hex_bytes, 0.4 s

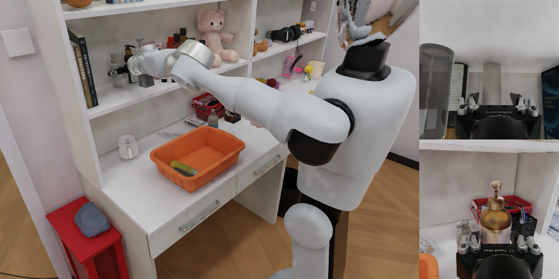R 107 668 1379, -38 35 86, 91 -2 41, 60. L -409 423 1239, -68 37 63, -68 0 -73, 66. Camera 835, 0 53 85, 100 0 0

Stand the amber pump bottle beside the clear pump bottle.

93563C6F88C17FF7C7A4085A80B6027FD8018065A1
